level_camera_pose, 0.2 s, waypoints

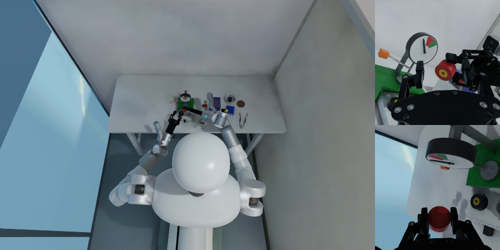R -4 1161 728, -77 36 53, 53 83 20, 31. L -64 1163 690, 41 -37 84, 64 -54 -55, 49. Camera 1303, 0 89 47, 100 0 0
R499790432423536553553583520031 L484791422541463584564446445049

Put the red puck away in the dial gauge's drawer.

R499788430419531551542590511020 L486790417538454580553439440050
